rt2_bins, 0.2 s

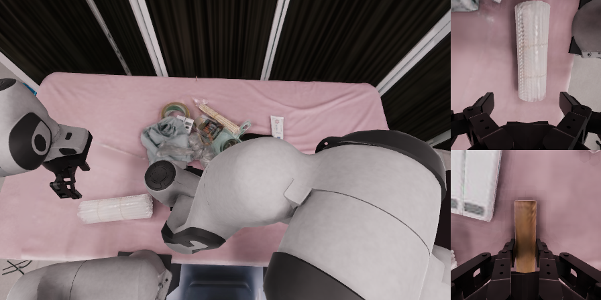R 228 146 22, 0 0 -100, 5 -100 0, 25. L 240 412 175, -29 -5 -96, -94 -16 29, 85. Camera 89 4 855, 38 1 -93, 6 -100 1

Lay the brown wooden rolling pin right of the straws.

0 128 128 128 128 128 128 124 128 128 128 128 128 128 1
